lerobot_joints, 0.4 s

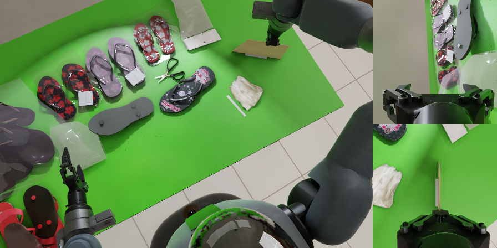R joints 66 34 -131 81 58 -34 -40, 479 -508 113, 8 -8 -99, 76 -65 11, 2. L joints 94 -36 -29 -133 46 21 14, 446 228 179, 91 -21 -36, -35 8 -93, 102. Camera 119 30 1200, 23 -13 -96, -51 -86 0
{"right_j1.pos": 66.2, "right_j2.pos": 33.6, "right_j3.pos": -131.4, "right_j4.pos": 80.8, "right_j5.pos": 58.0, "right_j6.pos": -33.8, "right_j7.pos": -39.9, "right_grip.pos": 2, "left_j1.pos": 93.9, "left_j2.pos": -35.8, "left_j3.pos": -29.1, "left_j4.pos": -132.7, "left_j5.pos": 46.0, "left_j6.pos": 21.3, "left_j7.pos": 14.3, "left_grip.pos": 99}

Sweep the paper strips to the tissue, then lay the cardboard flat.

{"right_j1.pos": 71.0, "right_j2.pos": 33.3, "right_j3.pos": -135.4, "right_j4.pos": 89.0, "right_j5.pos": 68.9, "right_j6.pos": -41.3, "right_j7.pos": -32.1, "right_grip.pos": 0, "left_j1.pos": 93.9, "left_j2.pos": -35.8, "left_j3.pos": -29.1, "left_j4.pos": -132.7, "left_j5.pos": 46.0, "left_j6.pos": 21.3, "left_j7.pos": 14.3, "left_grip.pos": 100}
